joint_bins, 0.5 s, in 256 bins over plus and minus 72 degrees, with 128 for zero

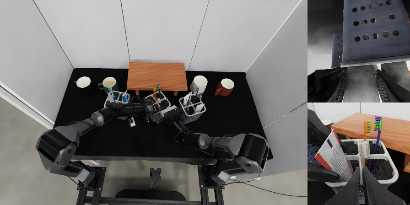R joints 54 86 -30 47 -39 -31, 295 -54 142, 84 43 -33, 46 -89 0, 3. L joints -34 89 -50 -92 29 -63, 294 -6 151, 34 -79 -50, 93 35 8, 45. Camera -95 10 883, 50 -2 -87, -1 -100 2

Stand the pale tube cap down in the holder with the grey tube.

128 128 128 128 128 128 7 128 128 128 128 128 128 150
